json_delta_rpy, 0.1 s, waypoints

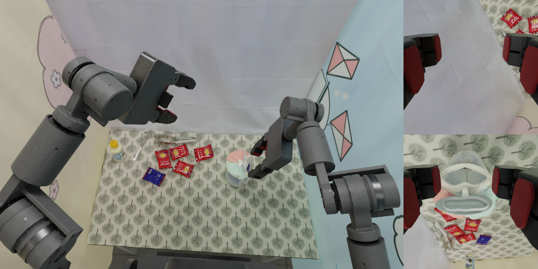R 514 -196 175, 3 23 -97, -99 14 0, 92. L 574 115 535, 50 -29 -82, -65 50 -57, 106. Camera 37 11 1261, 49 3 -87, 6 -100 0

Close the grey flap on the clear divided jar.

{"right": {"position": {"x": 1.4, "y": -3.2, "z": 21.9}, "rotation": {"roll": -0.1, "pitch": -0.2, "yaw": 0.0}, "grip": 0.86}, "left": {"position": {"x": -1.7, "y": -4.0, "z": 1.3}, "rotation": {"roll": 0.0, "pitch": -0.1, "yaw": 0.0}}}
